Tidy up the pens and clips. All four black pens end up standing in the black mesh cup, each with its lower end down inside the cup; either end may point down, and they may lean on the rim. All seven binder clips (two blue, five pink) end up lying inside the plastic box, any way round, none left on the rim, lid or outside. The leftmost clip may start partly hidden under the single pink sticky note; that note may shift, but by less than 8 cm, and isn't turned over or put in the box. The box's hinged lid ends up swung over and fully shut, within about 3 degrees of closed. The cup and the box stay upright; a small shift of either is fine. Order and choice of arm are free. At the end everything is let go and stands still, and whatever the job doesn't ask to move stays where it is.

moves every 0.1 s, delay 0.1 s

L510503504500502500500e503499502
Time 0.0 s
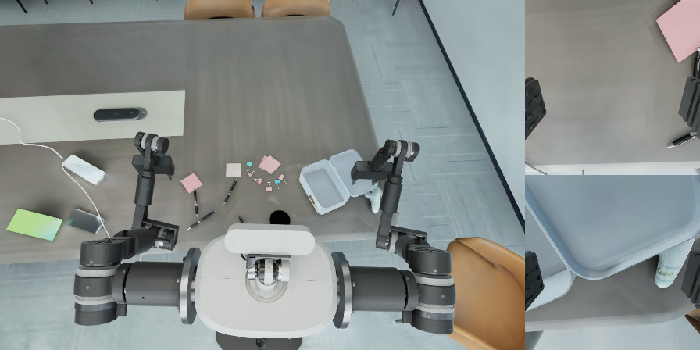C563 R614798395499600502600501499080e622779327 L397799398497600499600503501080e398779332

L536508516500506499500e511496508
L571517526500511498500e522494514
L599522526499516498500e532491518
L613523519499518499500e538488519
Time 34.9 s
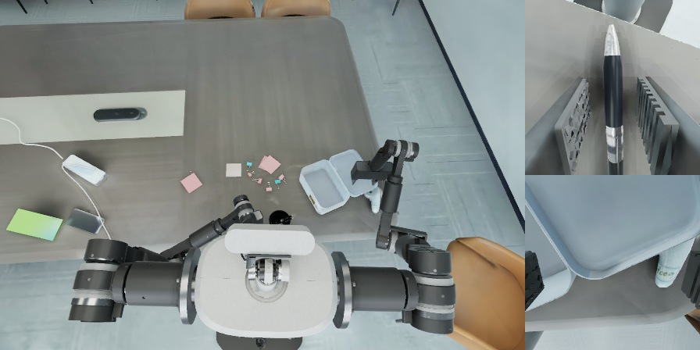C563 R614798395499600502600501499080e622779327 L491831344507598484408500461027e422791308

L500500500500500500473
L500500500500500500489e504501494
L500501500500500500492e504501494
L502488503499498497492
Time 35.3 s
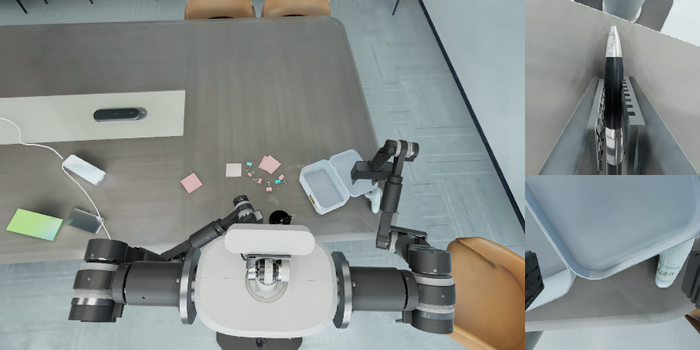C563 R614798395499600502600501499080e622779327 L491831344507598484408500461009e423791307

L502476507498496495492
L509465518497492491492
L516458526495489488492
L517452529494489487492
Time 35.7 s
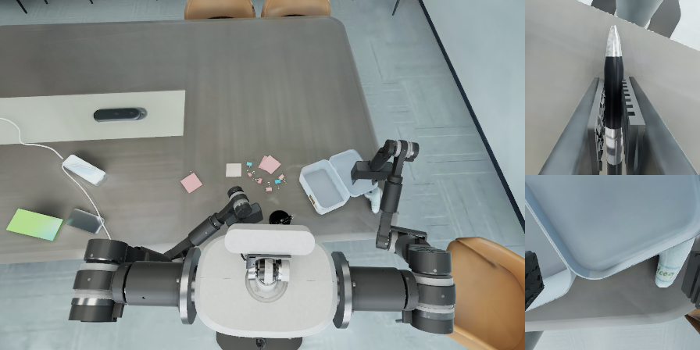C563 R614798395499600502600501499080e622779327 L493821348518596480412506453009e426790309

L516449528494489486492e504485532
L514448526493489486492e497485534
L507450526494490488492
L507453521493489488492
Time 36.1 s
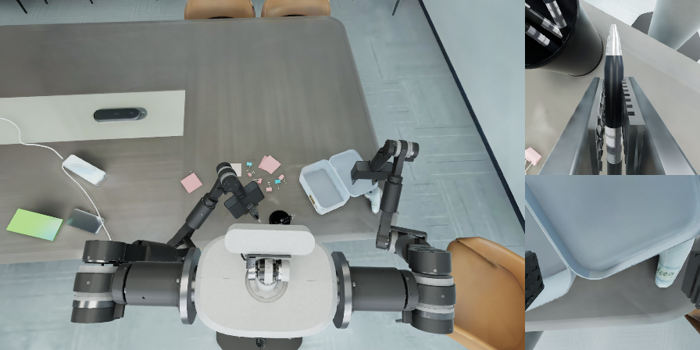C563 R614798395499600502600501499080e622779327 L500800358540588474423516438009e430785319

L509454516492490487492e500489520
L505474509495494493492e491494516
L497494505
hold
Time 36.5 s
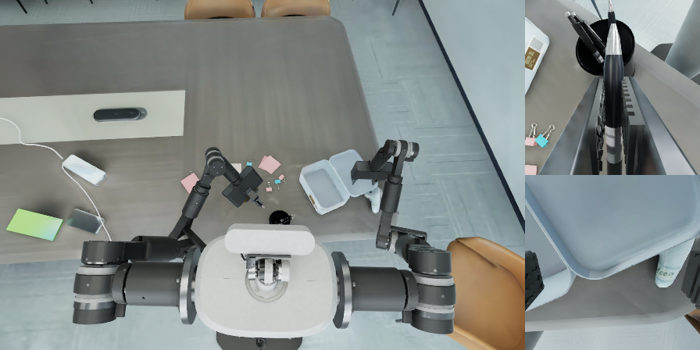C563 R614798395499600502600501499080e622779327 L503785364554579472433520428009e432781325

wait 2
L504501499500500499492e498501499
L515501496498499495492e496503496
L527501491494497490492e493506492
L536501486490495487492e491509489
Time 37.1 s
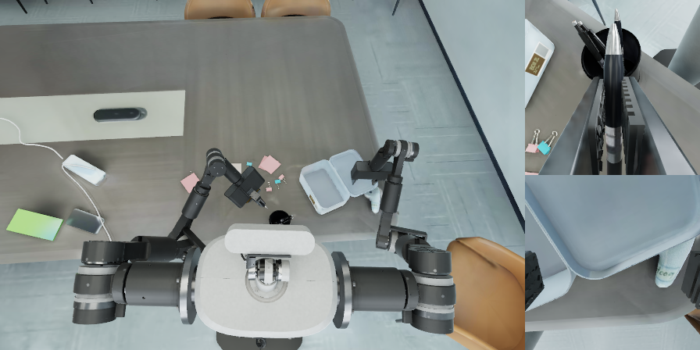C563 R614798395499600502600501499080e622779327 L507784363559575471436522426009e431782324

L540500483487493485492e489510486
L542497482485492484492e487511484
L540495483483491484492e487511484
L535494485482491485492e487510484
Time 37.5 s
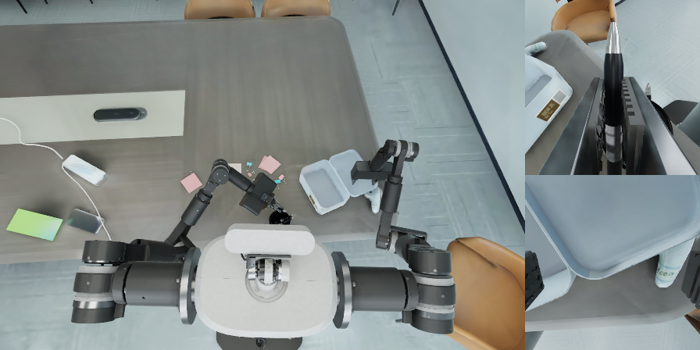C563 R614798395499600502600501499080e622779327 L526782356579551466451519415009e426786319

L528495488482491487492e488509484
L522496492483491489492e490508486
L515497495486493492492e492505490
L508500497492497496492e496503495
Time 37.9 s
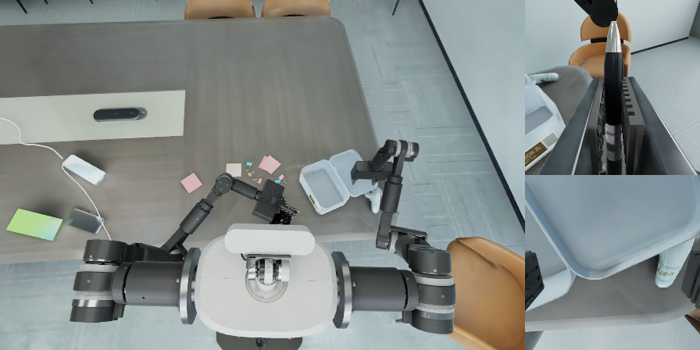C563 R614798395499600502600501499080e622779327 L538778352591525468466504406009e422789313

L502501499e499501499
hold
hold
hold
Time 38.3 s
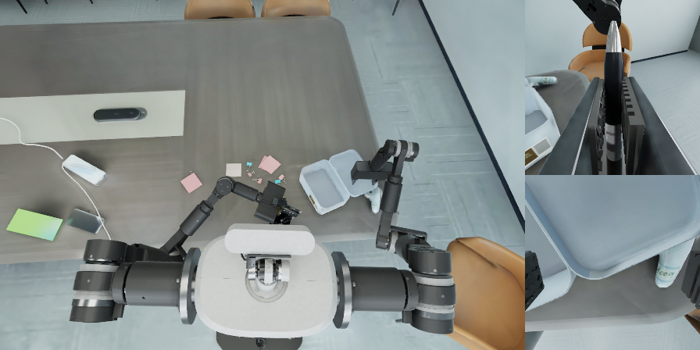C563 R614798395499600502600501499080e622779327 L539778352592522468467500406009e420790312

hold
L498506501
L496511501
L497508501e483499508
L497508501e480498511
L493514502
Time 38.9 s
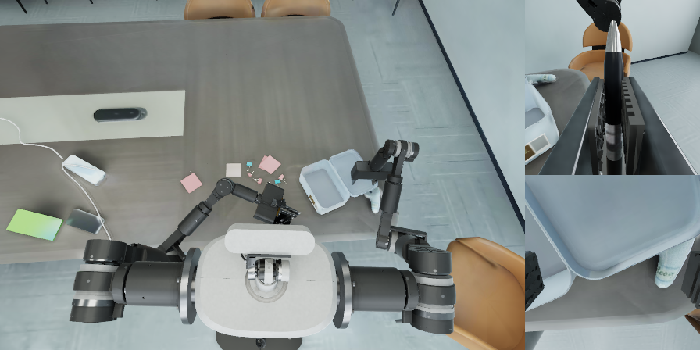C563 R614798395499600502600501499080e622779327 L538781352592521468467500405009e417790313

L496509501
L497508501
L495511502e486499505
L497508502e485498508
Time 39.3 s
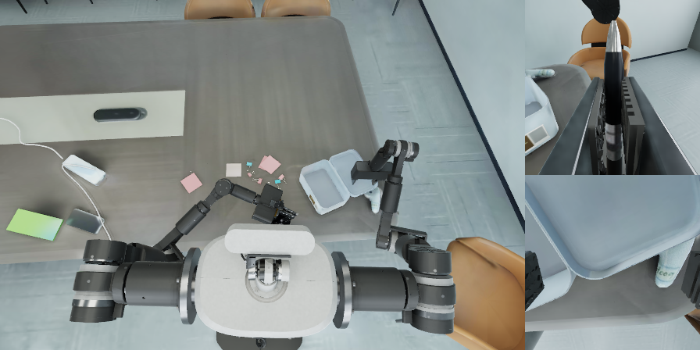C563 R614798395499600502600501499080e622779327 L537785352592521468467500406009e414790314

L496510501
L495512501
L496508501
L496508501
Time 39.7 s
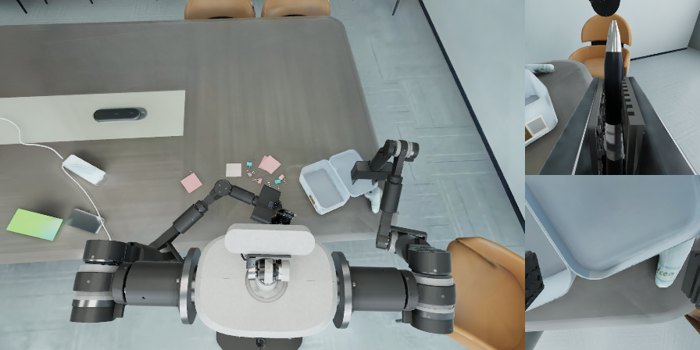C563 R614798395499600502600501499080e622779327 L535789353592522467467500406009e410789315

L496511502e491499502
L497508501e491499504
L496510500
L495512502
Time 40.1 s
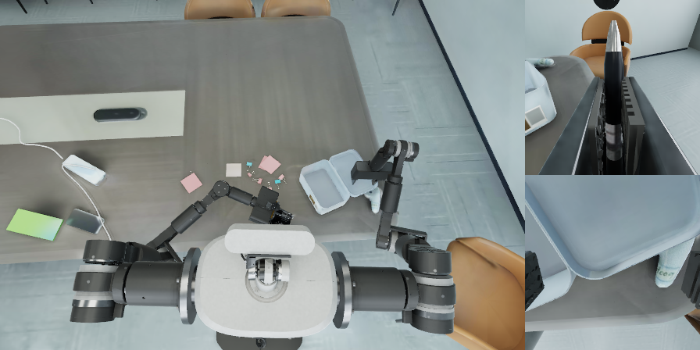C563 R614798395499600502600501499080e622779327 L534793353592522468467499406009e407789316

L497508502
L497508501
L495511501
L497507501
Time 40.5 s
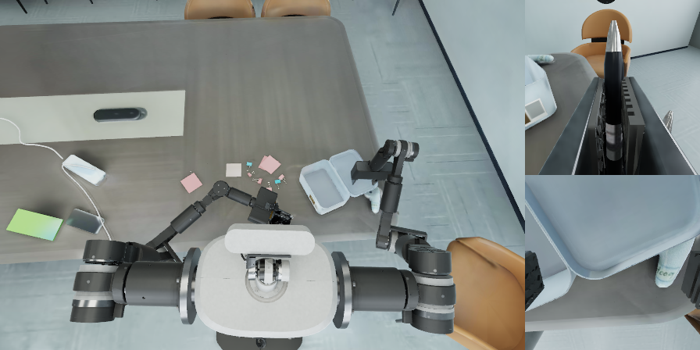C563 R614798395499600502600501499080e622779327 L532796354592522468467500406009e407789315

L497506501
L496509501
L498506501500500500519
L500502500500500500519
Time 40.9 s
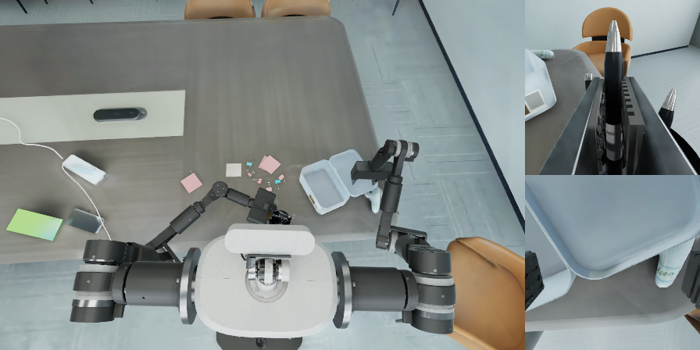C563 R614798395499600502600501499080e622779327 L531799355592522468467500406013e406790315

L500500500500500500509
hold
hold
hold
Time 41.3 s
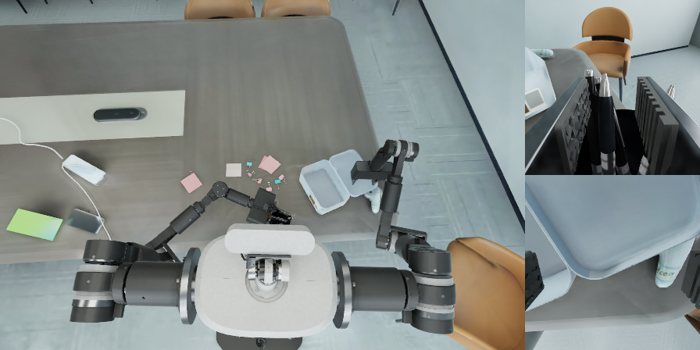C563 R614798395499600502600501499080e622779327 L531800355592522468467500406027e405790315

L492493503
L484486506
L481482516505499502500
L480479525510500504500
L481477530513501506509
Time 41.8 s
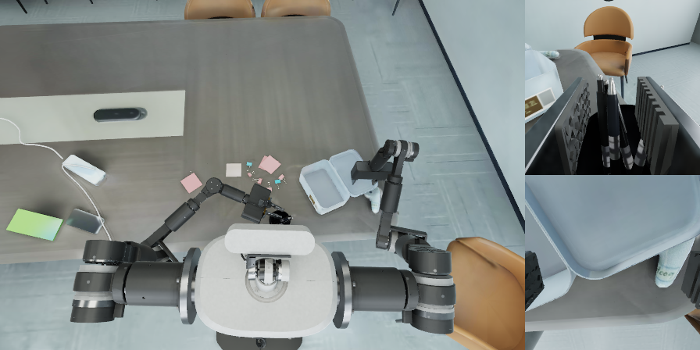C563 R614798395499600502600501499080e622779327 L525794359592525469467503406027e401788318

L483476534515500506509
L491485521509500503500
L498496506
hold
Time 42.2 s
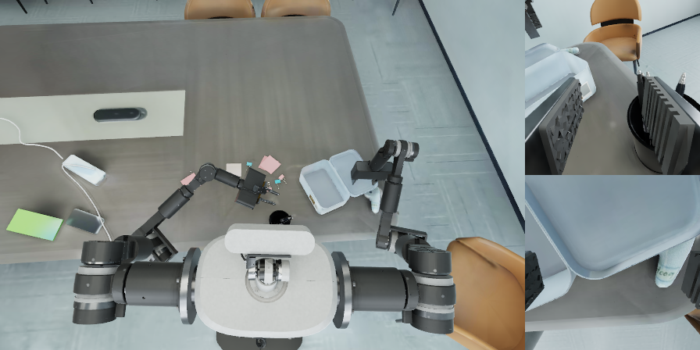C563 R614798395499600502600501499080e622779327 L520786370590534474467516407035e398783328

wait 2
L500503502502501501500e501499502
L500511508506502503500e504497505
L501520516512503506500e507496509
L500529523518504509500e511493512
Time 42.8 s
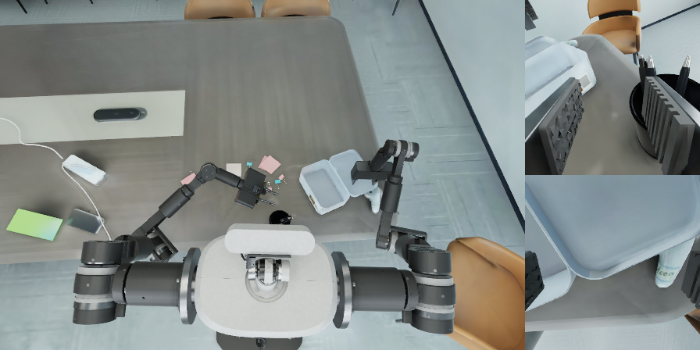C563 R614798395499600502600501499080e622779327 L519791372588540474464521409035e399782329

L498534529522507511500e514491515
L494538534525510514500e517489519
L491539540527512517500e519486521
L486537544528514519500e520484522
